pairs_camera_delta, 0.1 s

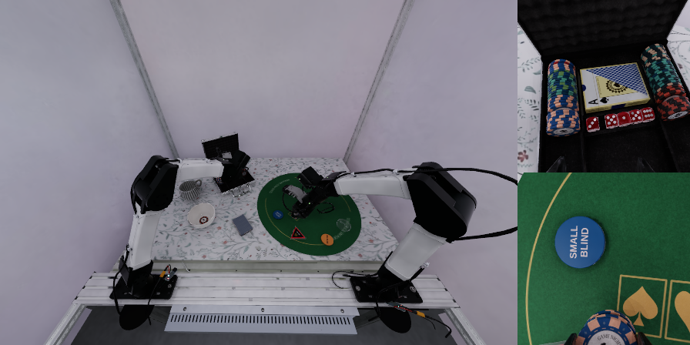R 166 179 711, -35 60 72, 66 -38 65, 40. L -155 5 848, -27 -1 96, 94 -22 26, 47. Camera 651, -1 -77 -64

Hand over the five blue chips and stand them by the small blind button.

R: position x=+5 y=+0 z=+28 rotation rx=+8.8 ry=+2.0 rz=-0.3 grip=-13 | L: position x=-30 y=+27 z=+5 rotation rx=-6.4 ry=-11.3 rz=-3.0 grip=-1
